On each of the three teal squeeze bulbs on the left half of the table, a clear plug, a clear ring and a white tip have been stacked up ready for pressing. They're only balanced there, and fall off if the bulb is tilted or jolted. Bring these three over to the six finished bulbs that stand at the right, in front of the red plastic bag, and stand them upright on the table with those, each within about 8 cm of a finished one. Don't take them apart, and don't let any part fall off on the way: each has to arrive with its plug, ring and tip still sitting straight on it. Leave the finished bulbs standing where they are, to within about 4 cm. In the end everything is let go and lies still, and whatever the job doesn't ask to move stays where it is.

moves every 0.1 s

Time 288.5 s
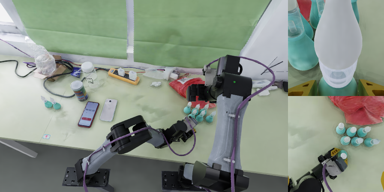C555 R564638346501588548600501497093 L572712345576542550555500416038

L506502492
L506502492
L505502492
L503501496501502500514
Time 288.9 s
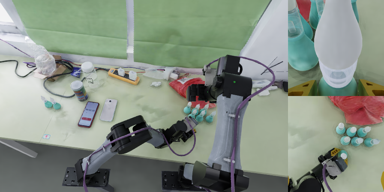C555 R564638346501588548600501497093 L572712345576542550554500416041

L500500500
L500500500500502500517
L500500499500501499510
L501500498500501499506
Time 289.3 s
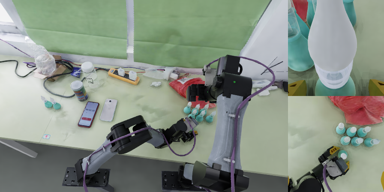C555 R564638346501588548600501497093 L573712344577542548553500415060

hold
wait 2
L499497498
L497494497
L488483493
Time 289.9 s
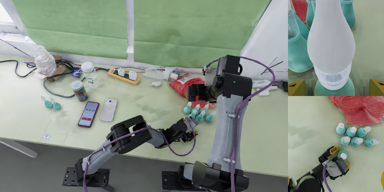C555 R564638346501588548600501497093 L572712344577542548553500415061

L479472489500499500500
L468462487501497500500
L466450490502495497500
L465451494502493496500
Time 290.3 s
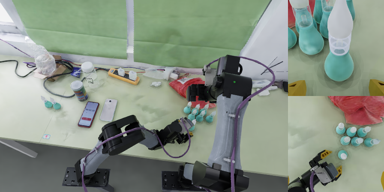C555 R564638346501588548600501497093 L563706340576543548553501415061

L460464498502491497500
L454475501501488499500
L452480503501486499500
L451477508501484497500
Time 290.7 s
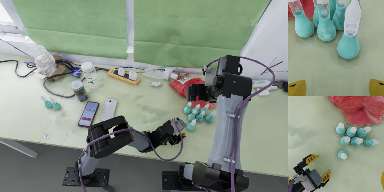C555 R564638346501588548600501497093 L551703338572545552557502418061

L449476512502482496500
L449476514502482495500
L449478514502481495500
L448479514503481495500
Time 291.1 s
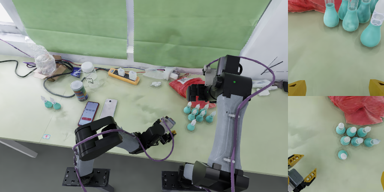C555 R564638346501588548600501497093 L537701340565545561567502426061

L449481513503482495500
L447482514503481496500
L447482514503481496500
L448482514502482496500
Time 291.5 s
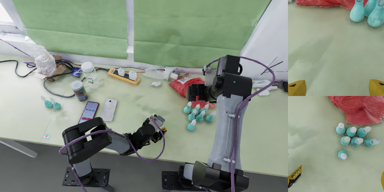C555 R564638346501588548600501497093 L523699343557544569576503436061

L447484513502482496500
L446486512502481496500
L446489510502482497500
L445490510502482497505
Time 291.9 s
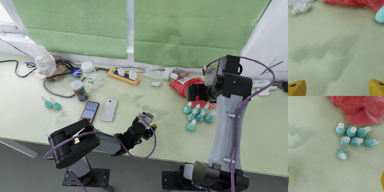C555 R564638346501588548600501497093 L510697346548543577584502446062

L444490511502481498505
L446490510502482498500
L446491509502482498512
L444495507501482499512
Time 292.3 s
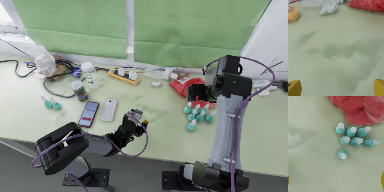C555 R564638346501588548600501497093 L496694351537540584591501459073

L444498506500482500506
L444499505499482501511
L443500504499483501511
L444502503499483501506
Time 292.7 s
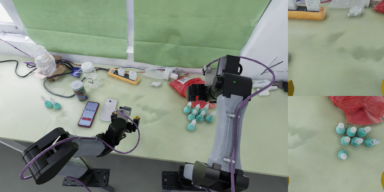C555 R564638346501588548600501497093 L481693354525539589596500473086

L444504502498484501506
L446505501498485502506
L448504500498486502500
L450504498498487502500
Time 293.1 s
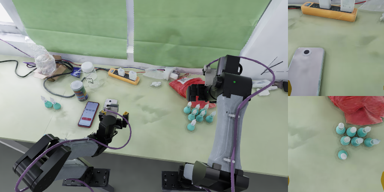C555 R564638346501588548600501497093 L467692358511538592599500489092

L452505497497488502500
L454506497497489502500
L454507497497490502500
L455508496496490502500
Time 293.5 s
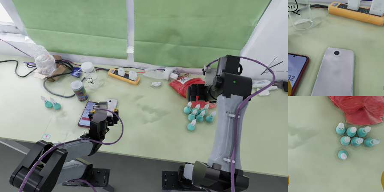C555 R564638346501588548600501497093 L450692360495539592600500505092

L457506496497491501500
L458504497498491501500
L458505497498491501500
L460505497498492501500
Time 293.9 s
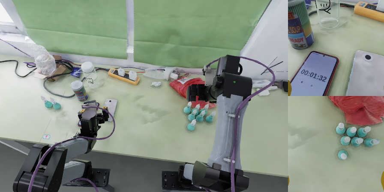C555 R564638346501588548600501497093 L435693362483540590598500518092

L460504498498492501500
L460503500499492500500
L461500502500492500500
L461495505502492501500
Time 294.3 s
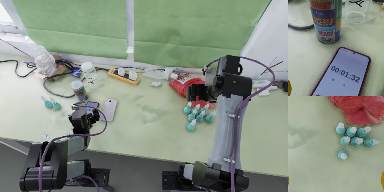C555 R564638346501588548600501497093 L420696361473544585595501530092

L460490508504492501500
L460489509504492501500
L459490508504492502500
L459490508504492502500
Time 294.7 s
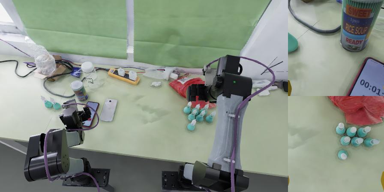C555 R564638346501588548600501497093 L407696363463544582591500541092

L460491507503492502500
L458492508503492502500
L457493508503492502500
L458496507503492502500
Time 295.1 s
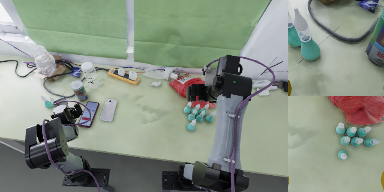C555 R564638346501588548600501497093 L393697365454544578586500550092

L473494505503495502500
L478495505503497502500
L480496505503497502500
L477498505503497502500
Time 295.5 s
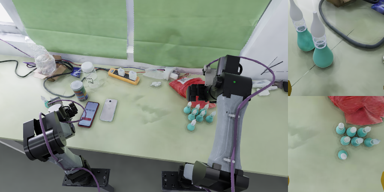C555 R564638346501588548600501497093 L386699366451543575584500555092

L479498504502497502500
L483496504503498502500
L486494504503498502500
L489494503502499502500
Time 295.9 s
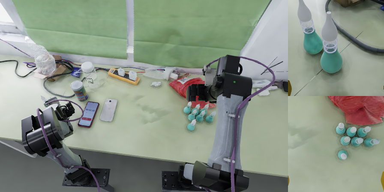C555 R564638346501588548600501497093 L381700367449543574582500557092

L490495503
L490497503
L490500502502499501500
L491500502
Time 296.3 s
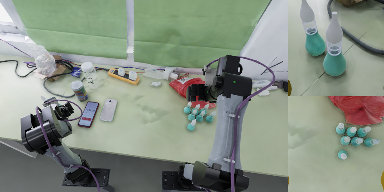C555 R564638346501588548600501497093 L379701367448543574582500557092

L493497502
L494494502
L495492502
L496493501
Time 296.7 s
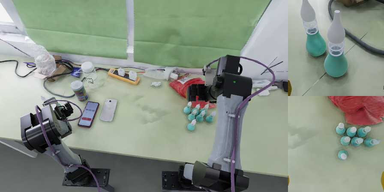C555 R564638346501588548600501497093 L378702368448542574582500557092

L496494501
L496495501
L496495501
L496495501
L496495501
L496494501
L497495500
L498496500
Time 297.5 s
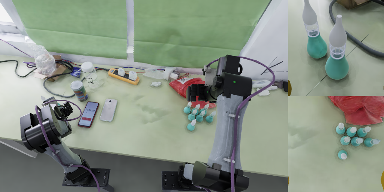C555 R564638346501588548600501497093 L377701368448542574582500558092

L499497500
L499497500
L499497500
L499497500
L499497500
L499497500
L499497500
L499497500
L499497500
L499498500
L500497500
L500497500
L500498500
L496503507
L491508513
L487514517
L488518516
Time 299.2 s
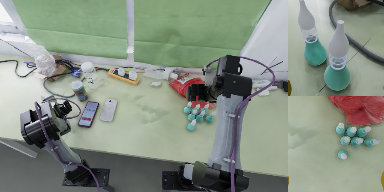C555 R564638346501588548600501497093 L374703372447541575582500558092

L490516513
L492513511
L494511508
L496510506
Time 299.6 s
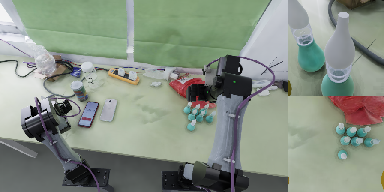C555 R564638346501588548600501497093 L372707376447541575582500558092

L497510504
L498509503
L498510503
L498511502
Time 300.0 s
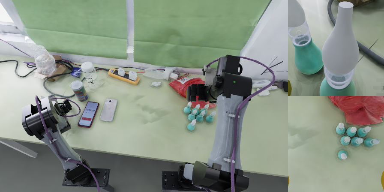C555 R564638346501588548600501497093 L371709377447540575582500558092

L498511502
L499509501499500500495
L500506500499500500495
L501505499499500500494
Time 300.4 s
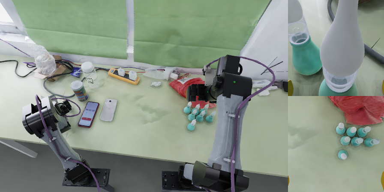C555 R564638346501588548600501497093 L370710378447540575582500558087

L501505499499500500494
L501505499499500500494
L501506499499500499494
L501506499498500499494
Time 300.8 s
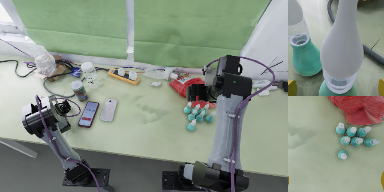C555 R564638346501588548600501497093 L370710378447540575582500558079

L501506499498500499494
L501507499498500499494
L502507498498500499494
L502507498498500499494
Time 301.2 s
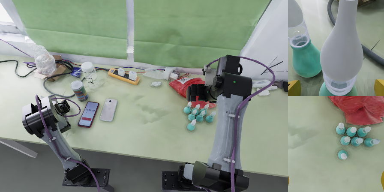C555 R564638346501588548600501497093 L370710378447539575582500558070

L502507498498500499494
L502507498498500499494
L502507498498500499494
L502507498498500499494
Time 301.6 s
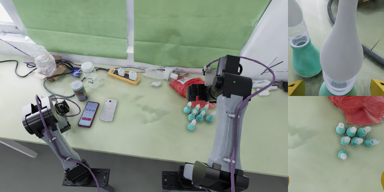C555 R564638346501588548600501497093 L370710378447540575582500558062

L502507498498500499494
L502505498499500499494
L501504498499500499494
L501503499
